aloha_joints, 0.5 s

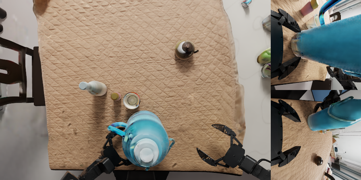R joints 61 -45 -5 -101 -12 -30 30, 135 -249 96, 46 71 -54, 84 -55 0, 105. L joints 46 22 -18 -97 -15 -21 -18, 112 36 32, 51 -72 -48, -82 -58 0, 105. Camera 294 1 855, 4 3 -100, 0 -100 -3
[0.811, 0.379, -0.311, -1.688, -0.266, -0.362, -0.309, 1.00, 1.062, -0.790, -0.079, -1.756, -0.205, -0.515, 0.529, 1.00]

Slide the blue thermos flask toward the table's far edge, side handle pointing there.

[0.718, 0.348, -0.388, -1.774, -0.319, -0.215, -0.416, 1.00, 0.880, -0.803, 0.002, -1.576, -0.238, -0.604, 0.649, 1.00]
